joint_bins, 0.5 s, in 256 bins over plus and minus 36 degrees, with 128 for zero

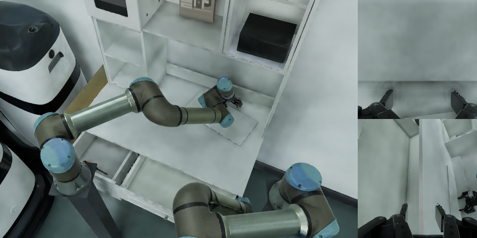R joints 195 -11 139 -219 -152 198, 25 -155 63, 85 23 -47, 51 -17 84, 45. L joints 34 0 32 -147 -80 -21, 682 -249 7, 37 -24 -90, 54 84 0, 88. Camera -522 -57 1482, 58 6 -81, 10 -99 0

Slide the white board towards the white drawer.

128 128 128 128 128 128 134 128 129 127 128 128 128 255
